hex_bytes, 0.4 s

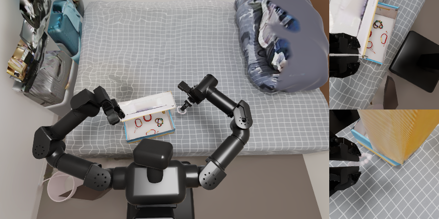R 137 1141 456, -27 96 1, 64 17 75, 12. L -270 976 321, 11 99 -11, -87 4 -48, 4. Camera 1360, 0 93 36, 100 0 0

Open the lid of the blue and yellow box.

800800800800800800FFF5B77C77207C57977E2FFF
